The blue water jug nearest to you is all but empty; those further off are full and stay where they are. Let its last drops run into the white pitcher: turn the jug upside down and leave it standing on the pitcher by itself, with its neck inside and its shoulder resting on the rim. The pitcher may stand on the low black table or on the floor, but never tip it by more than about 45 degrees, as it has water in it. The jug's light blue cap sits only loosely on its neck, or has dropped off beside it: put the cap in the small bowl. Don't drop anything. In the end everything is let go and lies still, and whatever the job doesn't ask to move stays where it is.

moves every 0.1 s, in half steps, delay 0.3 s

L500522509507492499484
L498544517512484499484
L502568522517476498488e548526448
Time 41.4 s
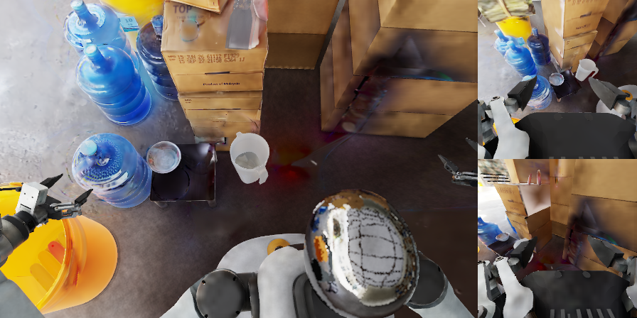C570 R643697334453526584587498549093e653719195 L394699309533558575591500460093e421689186

L506576531522472498500e556530446
L512598533521466495500
L518600548524462493500
L522602557524456490500
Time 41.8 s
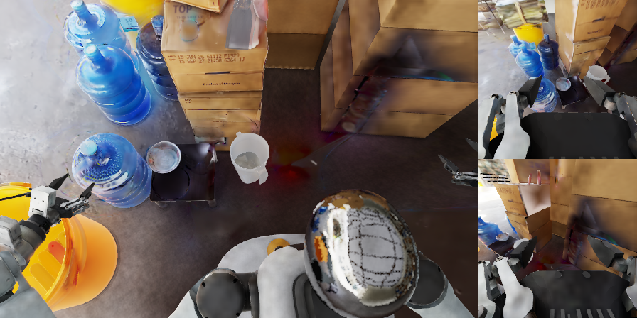C570 R643697334453526584587498549093e653719195 L391711314517547586597505478077e429697179

L523598564522454489500e540572494
L522588570520452488500e517570516
L515584574516450488500
L505570584508450484500
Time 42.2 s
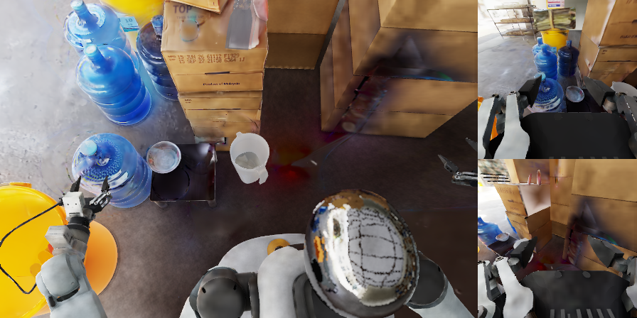C570 R643697334453526584587498549093e653719195 L390729324491533594600502509077e439710174

L496560593500452482500
L473534597489454483500
L455522594477456479500
L430494576472466481500
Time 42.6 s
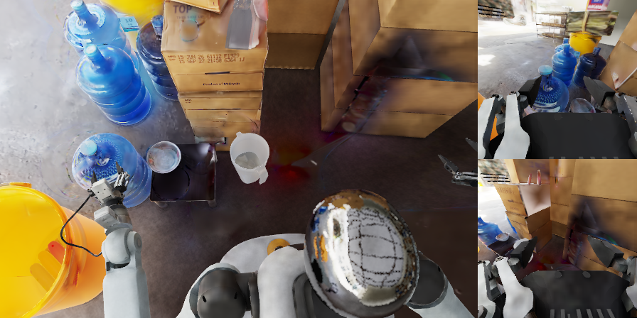C570 R643697334453526584587498549093e653719195 L387747341452529583585490552077e433726190

L420484557466474482500
L414480534468480483500
L422482520473486483500e439394581
L434490506478488486500e451396553
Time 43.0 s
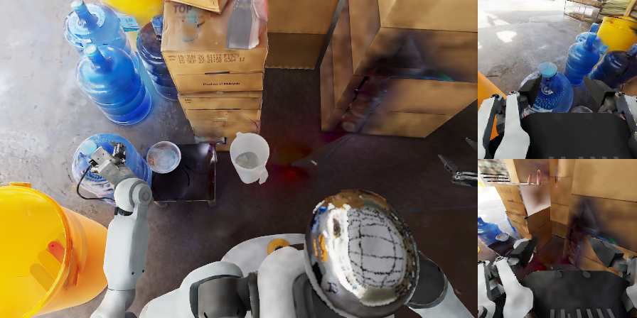C570 R643697334453526584587498549093e653719195 L378750355440550563568491573077e418729217

L437490498480490491500
L469502499488494493500
L487500500e496486507
L501506498e496488495
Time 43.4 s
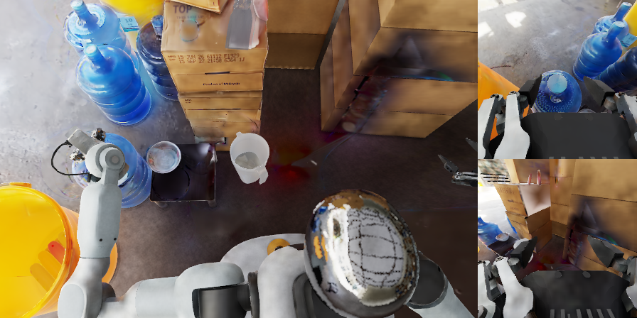C570 R643697334453526584587498549093e653719195 L363747359442569544560499580077e407713235

hold
hold
hold
hold
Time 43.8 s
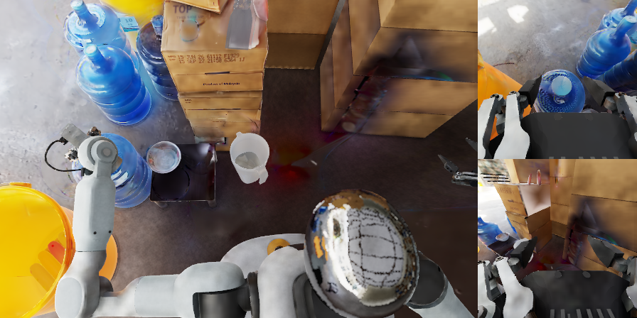C570 R643697334453526584587498549093e653719195 L362747359442570542559499581077e406711237

hold
L499518502
L498534504
L498552504e496488495
L500556504e496486498
L496548500
L497544501
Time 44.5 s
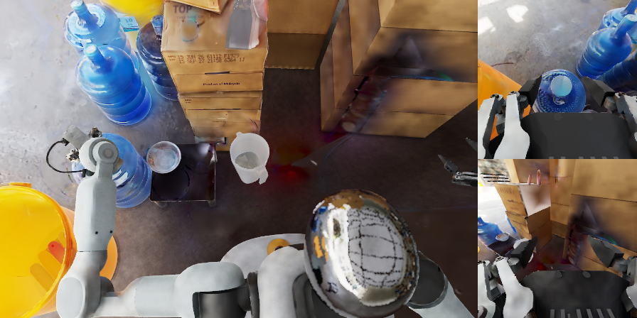C570 R643697334453526584587498549093e653719195 L361751360443570543559499581077e406712237

L500540500
L501536498
L500524500e496490498
L501520498e496486498
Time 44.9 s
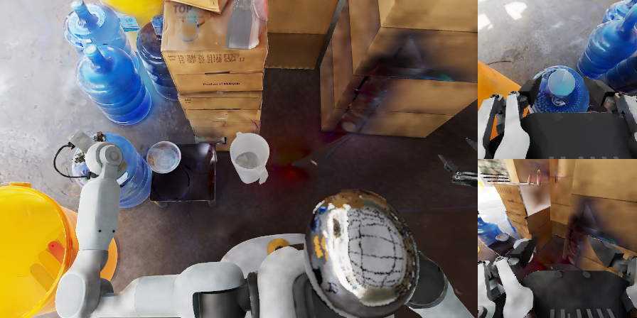C570 R643697334453526584587498549093e653719195 L361760360442570543559499581077e406711237

L498508499
hold
hold
hold
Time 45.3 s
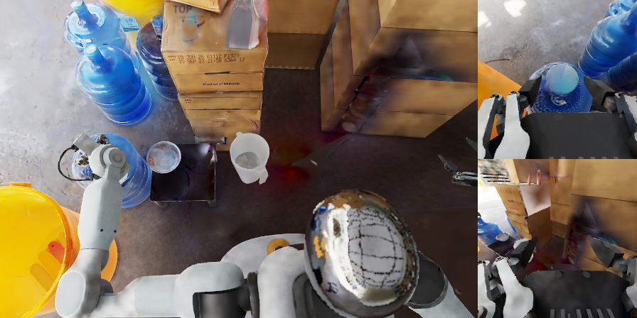C570 R643697334453526584587498549093e653719195 L361765360443570543559499581077e406711237

hold
L500502500500500500471
L500500500500500500471
L501500498500500500479
L501500498500500500491
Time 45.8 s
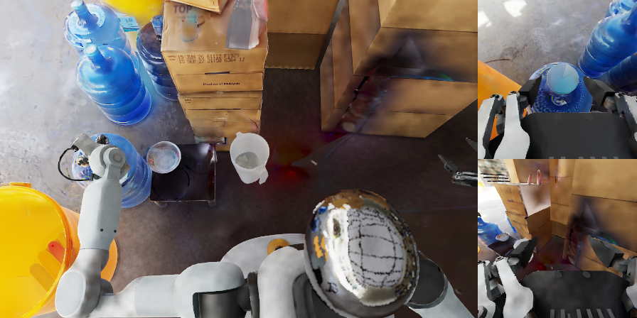C570 R643697334453526584587498549093e653719195 L361765360442570542559499581073e406711237

L498500499500500500491
L500500500500500500491
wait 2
L500496500
L500494500
L500486500
L500476500
L499468502e494476499
L501466503e494476499
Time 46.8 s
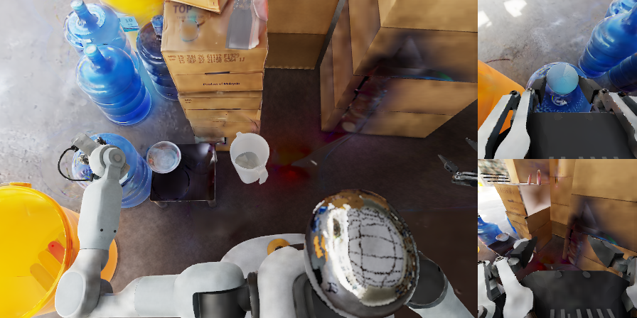C570 R643697334453526584587498549093e653719195 L361765360442570542559499581057e406710237

L501468503
L502474501
L502484501
L501490503
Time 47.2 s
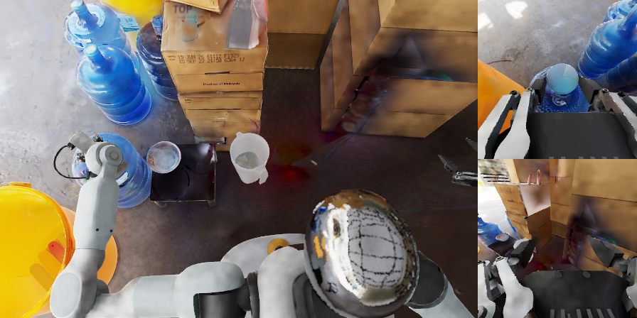C570 R643697334453526584587498549093e653719195 L361758360442570542559499581057e405707237

L501496503
hold
hold
hold
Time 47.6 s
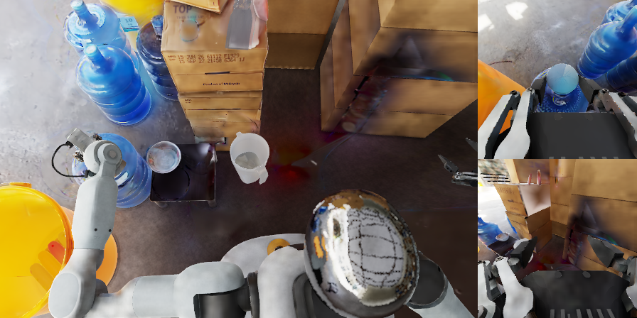C570 R643697334453526584587498549093e653719195 L361757360442570542559499581057e405706237

L530494500504504502490
L556490498505506503490
L583502501505510503490
L596514503505510503490
L602548509502512501490
L602574518501514498490
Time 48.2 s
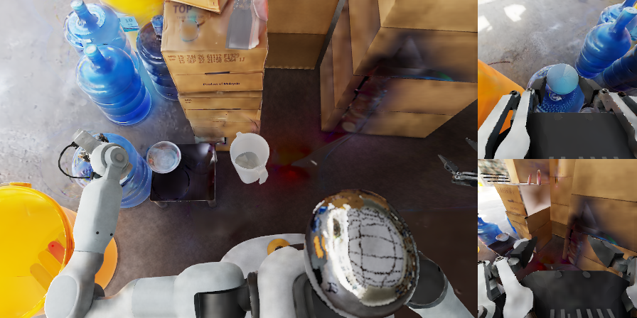C570 R643697334453526584587498549093e653719195 L368755360442568546560498580057e404704235

L599598519498512492490
L593598522496510491490e533598522
L584600524493508492490e542604531
L578604523490506490490
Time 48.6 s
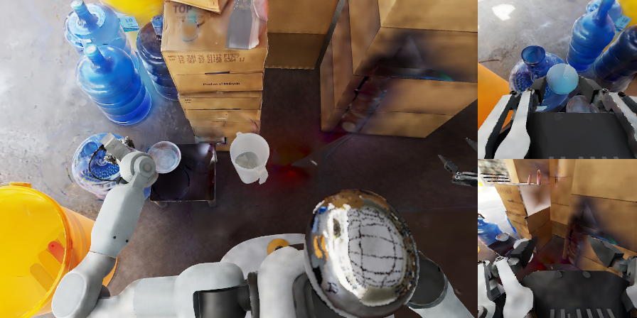C570 R643697334453526584587498549093e653719195 L390768363447568552567496574057e407713237

L565598523487504491490
L556594523486502492490
L542584520488500493490
L536574517488500493490
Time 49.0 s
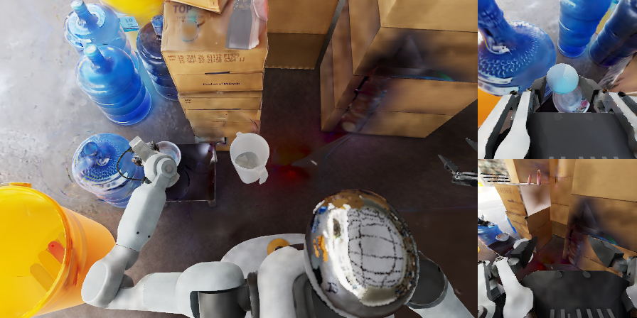C570 R643697334453526584587498549093e653719195 L407789368455574550571496570057e415731244

L525558513490500497490
L519548510493500496490
L509528505
L499508502
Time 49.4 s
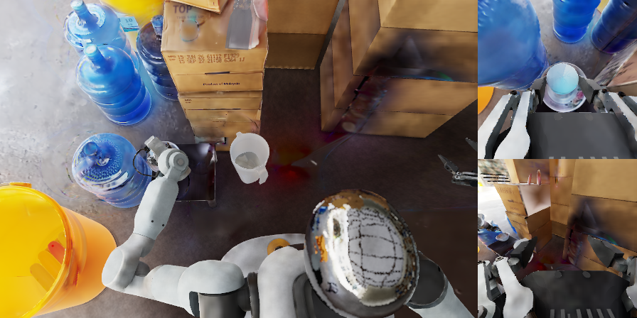C570 R643697334453526584587498549093e653719195 L414802372458579544571498570057e421739251

hold
hold
hold
L500520500
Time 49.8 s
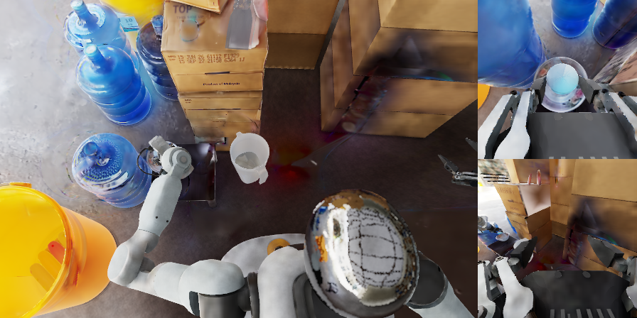C570 R643697334453526584587498549093e653719195 L416807373459581542571499570057e424741253

L500538500
L503556499
L502562496
L500558496
L497552496
L499544497
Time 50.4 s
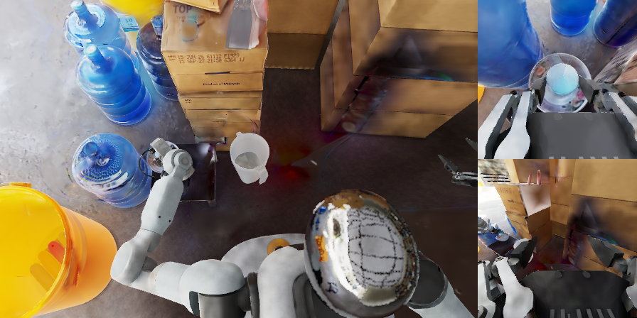C570 R643697334453526584587498549093e653719195 L417816374460581543571498570057e425743254

L500538496
L500528496
L499522497
L499512497
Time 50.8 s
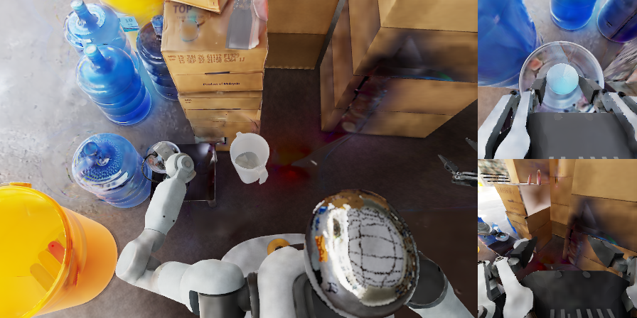C570 R643697334453526584587498549093e653719195 L416824374460581543571499570057e428745254

L499506497
hold
hold
L501502498499500502514
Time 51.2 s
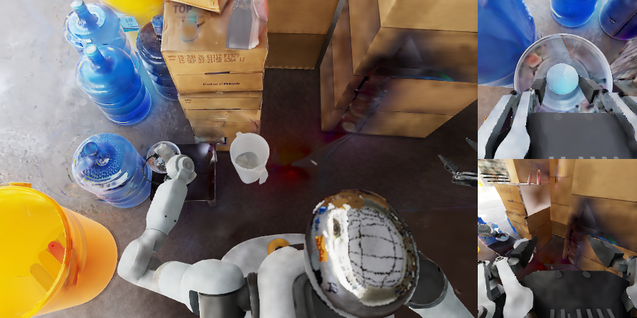C570 R643697334453526584587498549093e653719195 L416827374460581542571499570057e428746255

L501502498499500502513
L501502498500500500510
hold
hold
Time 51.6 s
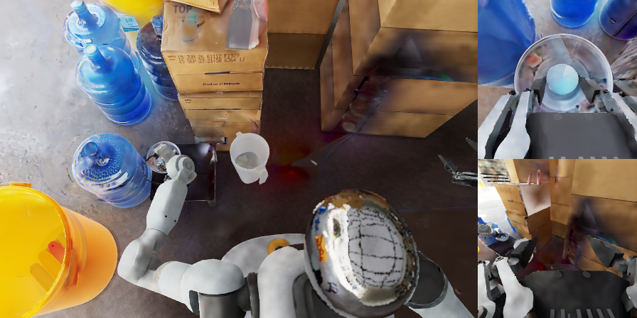C570 R643697334453526584587498549093e653719195 L416827374459581542571499570062e428746255

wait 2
L500472500
L500446500
L502416505
L505402507
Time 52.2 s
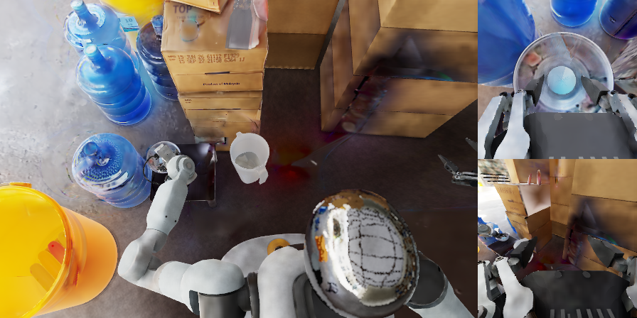C570 R643697334453526584587498549093e653719195 L416826373459581542571500570068e428746255

L487386495503502506500
L469380481506500514500
L451382465508498523500e467466455
L447390454511500526500e466462444
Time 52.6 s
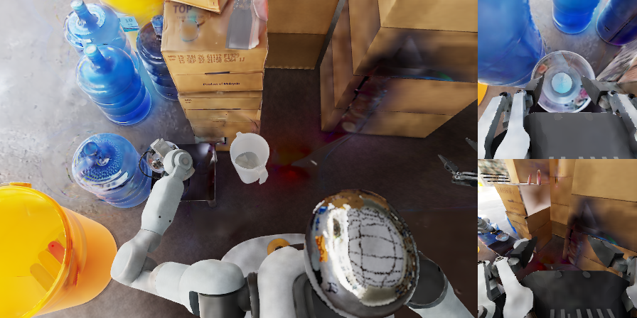C570 R643697334453526584587498549093e653719195 L415807372458580542571501570068e423741252

L433398446514498533500
L427400445518498534500
L423420448526498536500
L415432455536498539500
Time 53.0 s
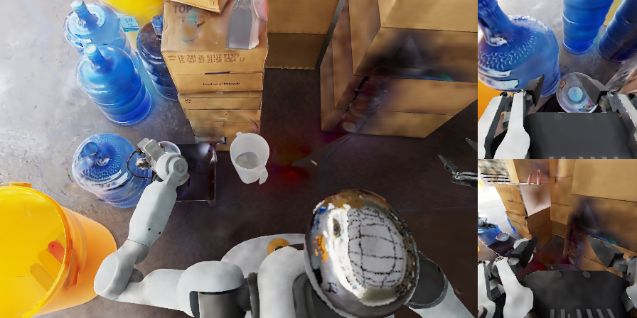C570 R643697334453526584587498549093e653719195 L403787364444569545569508572068e417733244

L428470462537500533500
L434490474537500529500e511508454
L442510481530498525500e525542466
L449520482528496519500
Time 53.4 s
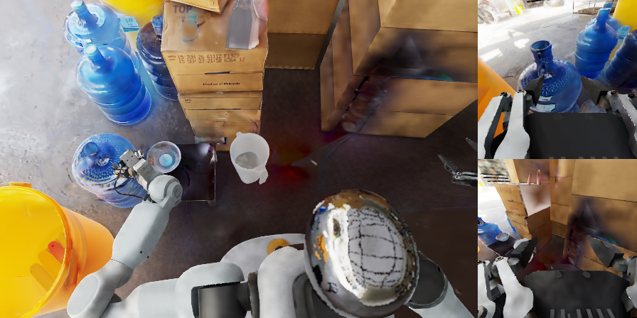C570 R643697334453526584587498549093e653719195 L386770355427539557564509576068e410720230

L458518489521498516500
L465522488514498512500
L480510494508498506500
L492508498e508514498
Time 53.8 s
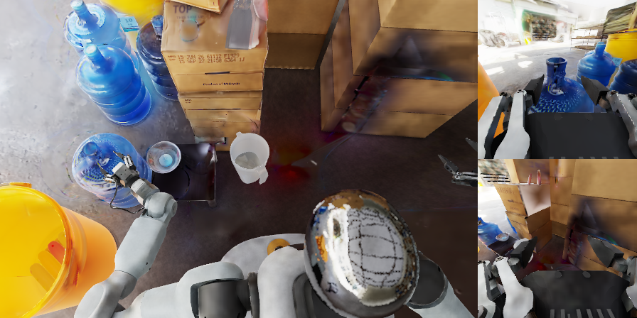C570 R643697334453526584587498549093e653719195 L374770352423509563563501578068e414725224

hold
hold
hold
hold
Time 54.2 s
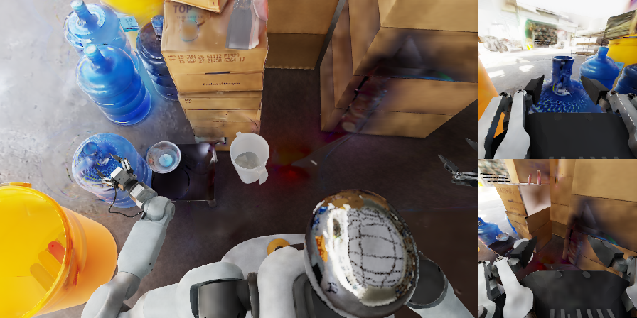C570 R643697334453526584587498549093e653719195 L372771351422505562563500578068e415729224

L485504510499500502508
L473504522502500501508
L461506531502500501506
L459510535
L459510530
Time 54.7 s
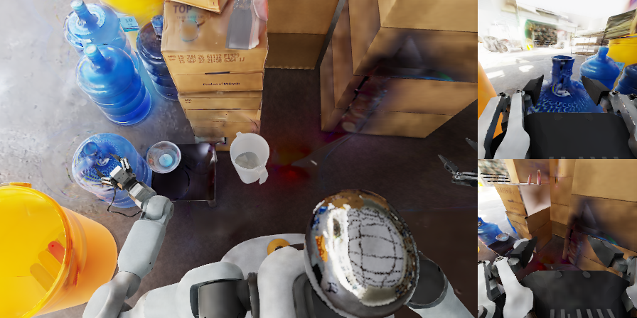C570 R643697334453526584587498549093e653719195 L369771354422504563563500578074e416730225

L461508527e513524518
L468506522e512522516
L471500516
L479496514
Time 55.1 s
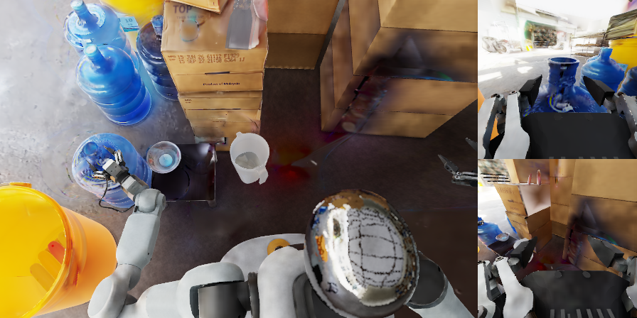C570 R643697334453526584587498549093e653719195 L362772360423504563563500577076e417733229

L484500509
L493502505
L496502503
hold
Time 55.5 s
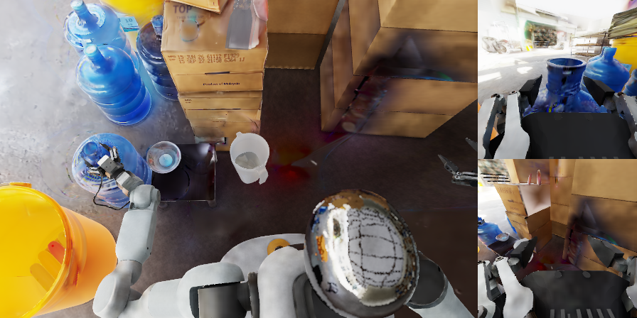C570 R643697334453526584587498549093e653719195 L358773363422503563563500578076e419736232

hold
hold
hold
Le484478509
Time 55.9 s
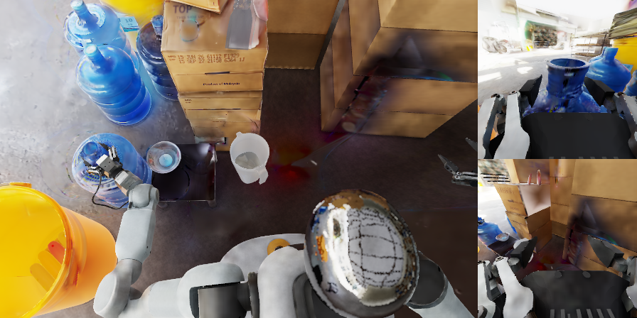C570 R643697334453526584587498549093e653719195 L357773364422503563563500578076e418736233

Le468454522
L500494500e463442528
L500498500e465440531
L497500496e473450526
L489496492
L486496488
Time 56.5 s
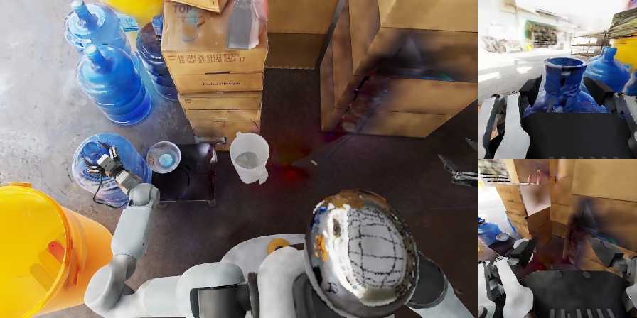C570 R643697334453526584587498549093e653719195 L358773364423504563563500577076e414730236

L491500491
L494498494
L497500496
L497502496
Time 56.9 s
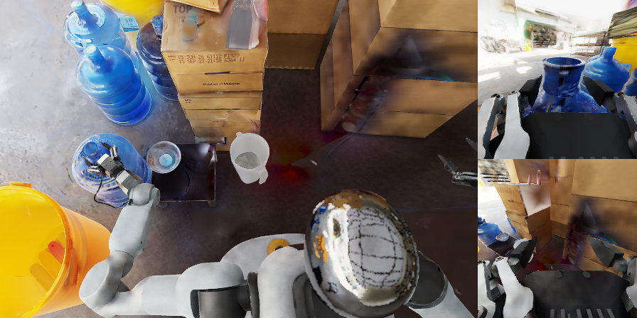C570 R643697334453526584587498549093e653719195 L357773364423504563563500578076e412726238

hold
hold
hold
hold
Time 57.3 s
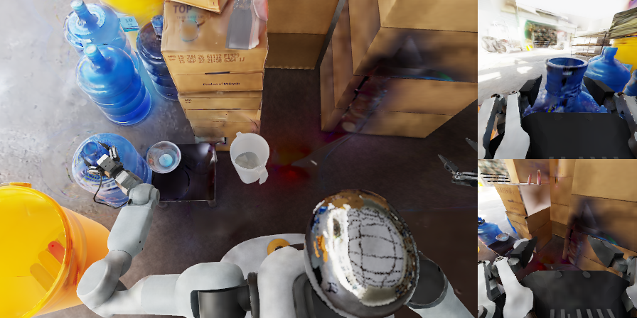C570 R643697334453526584587498549093e653719195 L357773364422504563563500578076e411724239

hold
L500500500500500500460
L500500500500500500460
L498500499500500500470
L498500499500500500485
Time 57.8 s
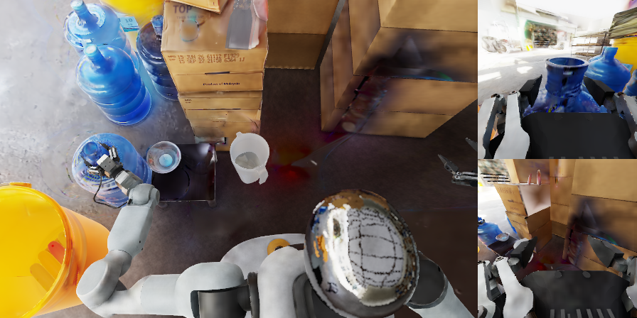C570 R643697334453526584587498549093e653719195 L357773364422504563563500578067e411724239

L497488501502500501485
L494474503504500502485
L491458504
L487440507505500503490e495488488
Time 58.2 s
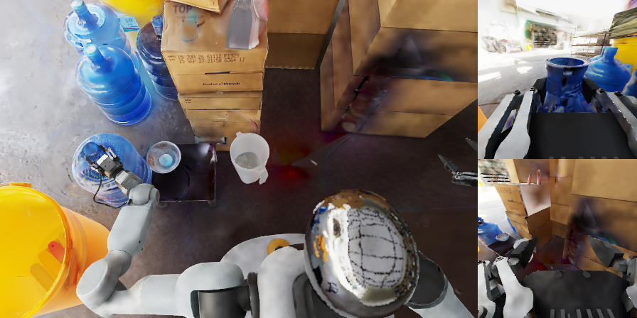C570 R643697334453526584587498549093e653719195 L357773364422504563563500578053e411724239

L486430509507500504490e494486486
L489432508507502504490
L492444507505502503490
L494454506
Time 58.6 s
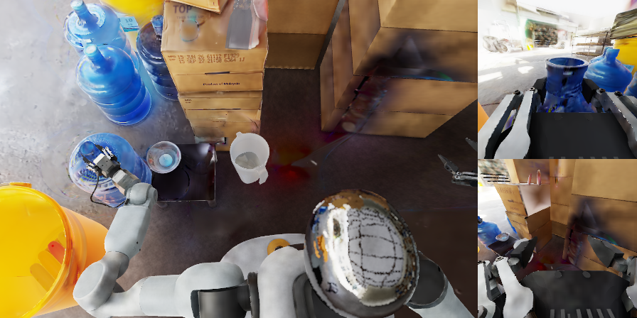C570 R643697334453526584587498549093e653719195 L355769363422504562562500578053e410722237

L498466508
L497472505
L497476505
L496476507
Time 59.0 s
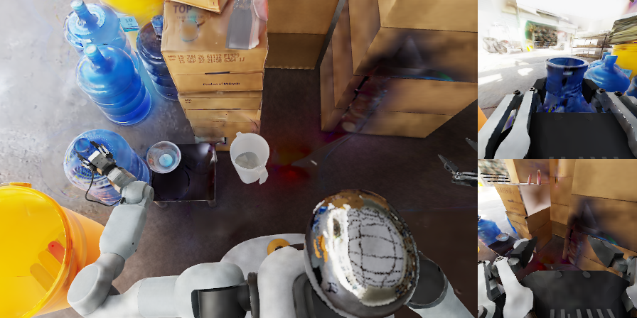C570 R643697334453526584587498549093e653719195 L354763363422503563563500578053e409718236

L496474507
L496474507
L497478505
L498486504
L501494503
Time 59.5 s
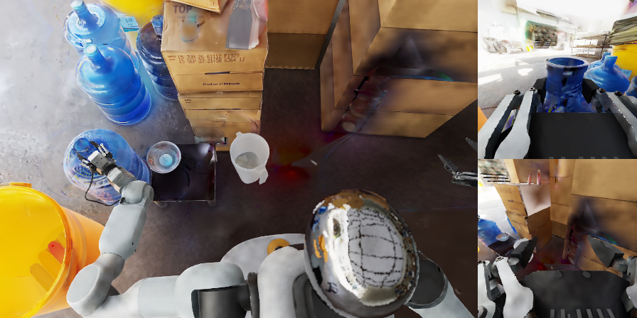C570 R643697334453526584587498549093e653719195 L354762363422503563563499578053e409718236

hold
hold
hold
hold
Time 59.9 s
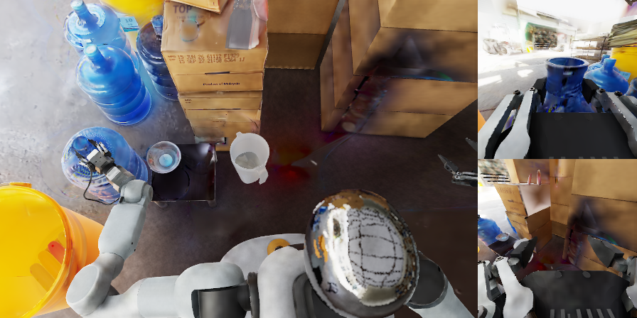C570 R643697334453526584587498549093e653719195 L354760364422502563563499578053e408717236

L500496500
L498492499
L495476497
L491466495
L491446495
L494434494498498499490
L497412496
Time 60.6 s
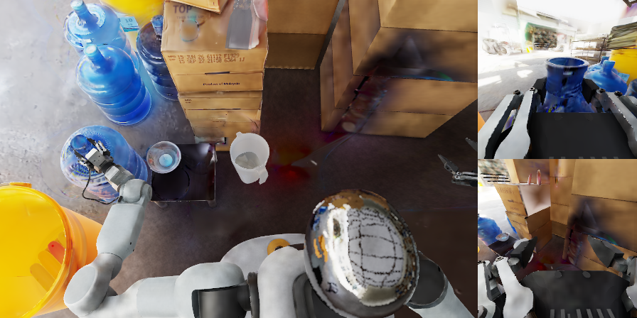C570 R643697334453526584587498549093e653719195 L353756364422501563563499578053e408715235

L501396498
L503384499497502501490
L504378500
L506378501
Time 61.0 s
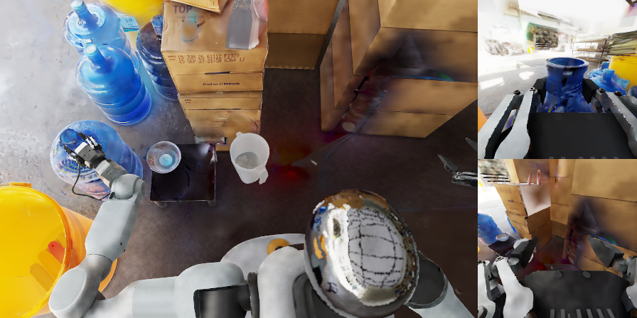C570 R643697334453526584587498549093e653719195 L352741363421502562562499579053e405703233

L506380501
L509390500498504499490
L512400499e514408487
L524420497499506502490
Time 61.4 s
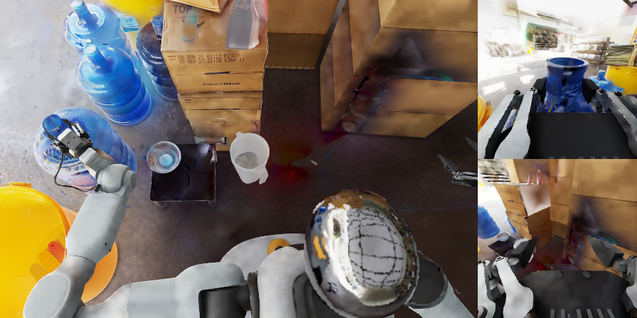C570 R643697334453526584587498549093e653719195 L352716363422503562562499578053e403683231

L535438498499508502490
L548462496498510499490
L557478494498514499490
L574492494498520499490
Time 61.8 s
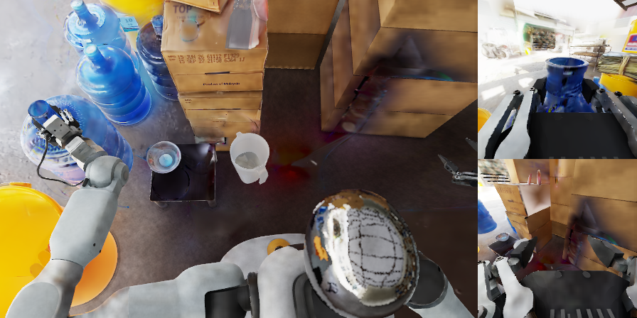C570 R643697334453526584587498549093e653719195 L356697362424503565565500576053e406665228

L586500491498524499490
L602506491498530499490
L612508489497534501490
L625508487498540499490
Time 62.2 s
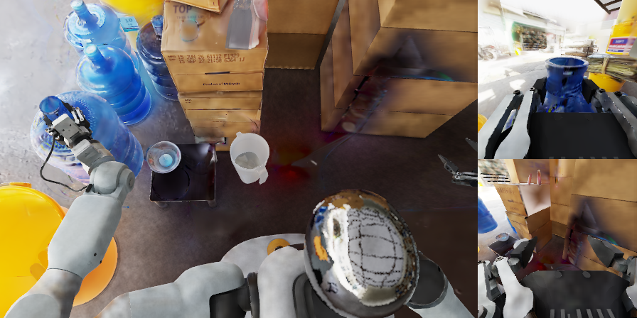C570 R643697334453526584587498549093e653719195 L370691362433503574574499567053e410654223

L633508484498544499490e531478446
L637508485498548499490e528490443
L635508484498550499490
L634506483499552497490
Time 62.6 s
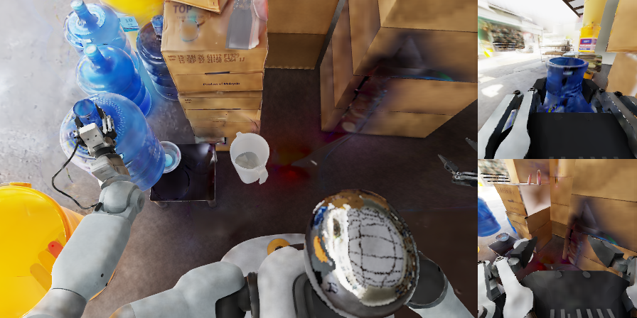C570 R643697334453526584587498549093e653719195 L396691361457503590590500543053e417645214

L634504483501554498490
L632502482501552498490e498524474
L629502483499552497490e489534483
L633502484499552497490
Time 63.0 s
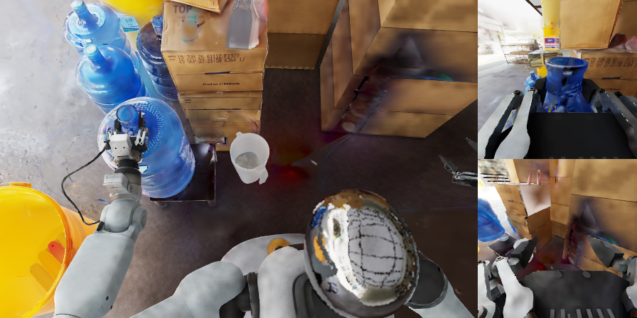C570 R643697334453526584587498549093e653719195 L428692358497504600600501503053e422643205

L630502485499550497490
L627498486499548497490
L631498488502546496490
L632500486500544496490
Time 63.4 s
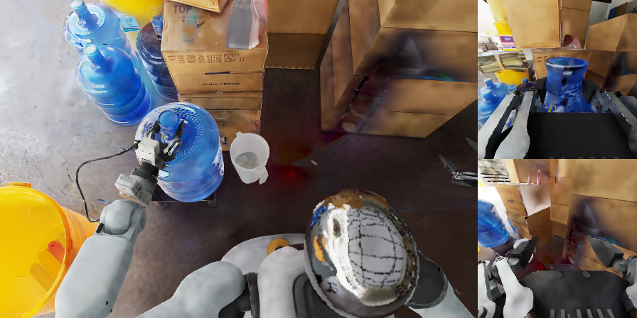C570 R643697334453526584587498549093e653719195 L462692353541505591591501459053e419649205

L633500484497542496490
L635498485499536497490
L634494487500534496490
L637494485498532495490
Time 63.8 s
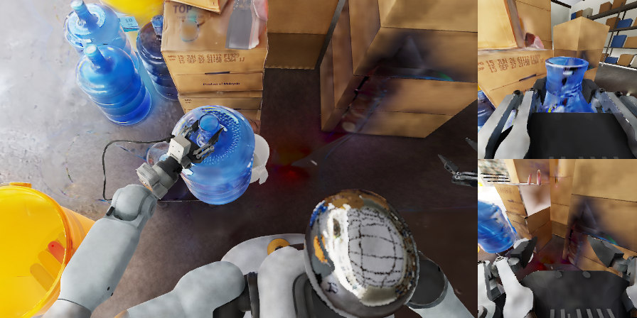C570 R643697334453526584587498549093e653719195 L488692349566505575575501433053e412659212

L638496483498528495490
L638492483500524496490
L640488479499522493490
L641486478499520493490
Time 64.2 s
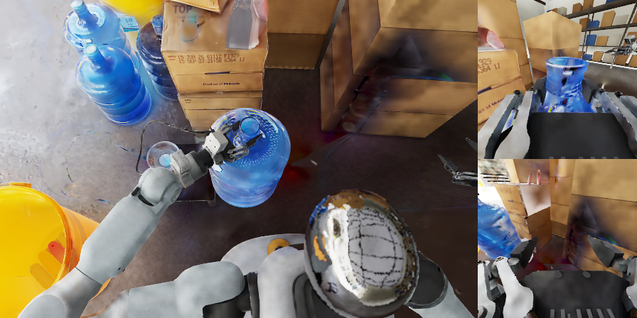C570 R643697334453526584587498549093e653719195 L519693346583506555555501416053e405686232

L644492477498520495490
L642498476497520496490
L639496477497518496490
L630502481496514498490
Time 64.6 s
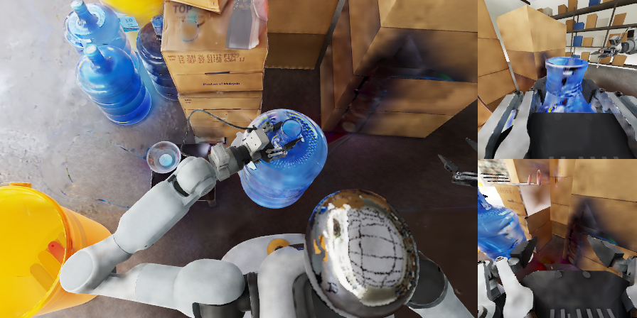C570 R643697334453526584587498549093e653719195 L544692343589504545545501411053e408712254

L623504482496514498490
L610514481496512498490
L599522485496512498490e560504570
L583536485496510500490e544498553
